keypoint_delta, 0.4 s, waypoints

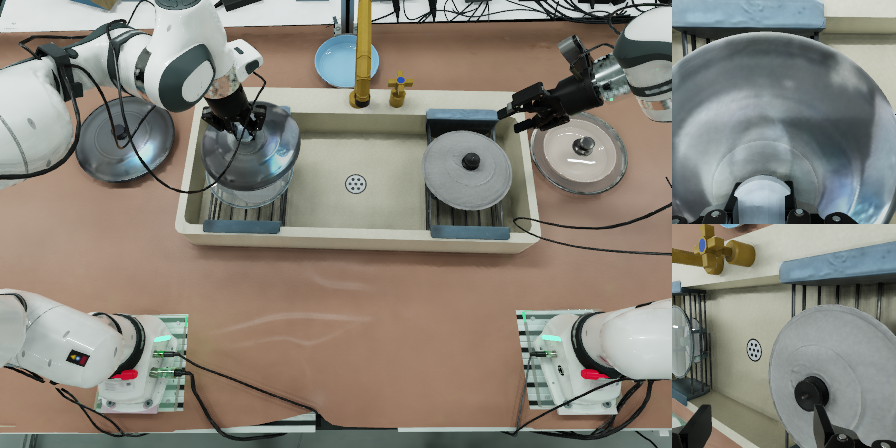R 366 762 493, -68 74 3, 74 68 -3, 74. L -219 785 482, 5 100 -2, 100 -5 -3, 32. Camera 1035, -2 95 32, 100 2 0

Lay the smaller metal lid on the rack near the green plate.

R555507510525539498536509497 L485567499454504502517498500
